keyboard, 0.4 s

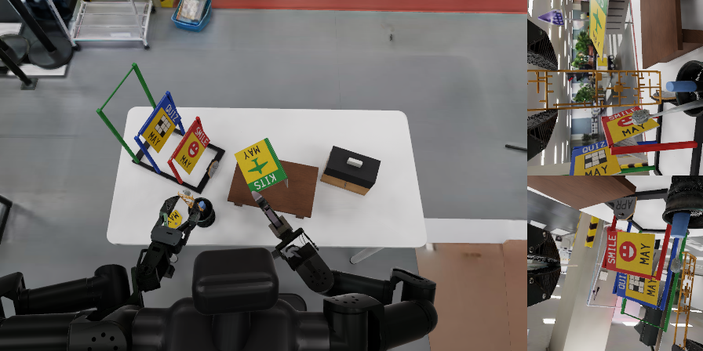R -7 1093 377, -58 5 81, -21 -97 -9, 3. L -210 1012 330, 26 28 93, -96 0 27, 47. Camera 1315, 2 93 37, 100 -2 0

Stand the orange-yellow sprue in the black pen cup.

R> d2 f3 s3 i9 q8 l17 x3 L> a1 r1 w1 x13
